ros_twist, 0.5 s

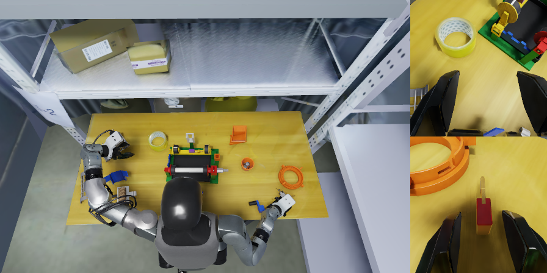R 151 -455 14, 49 -72 -49, -83 -56 0, 36. L 328 275 198, 37 -64 -67, -82 -57 10, 55. Camera -82 -38 1116, 46 -2 -89, 0 -100 2

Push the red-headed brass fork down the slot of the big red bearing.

right_twist: {linear: {x: 0.001, y: 0.000, z: 0.005}, angular: {x: 0.00, y: 0.00, z: 0.00}}
right_gripper: {position: 0.000}
left_twist: {linear: {x: 0.000, y: 0.000, z: 0.000}, angular: {x: 0.00, y: 0.00, z: 0.00}}
left_gripper: {position: 0.054}
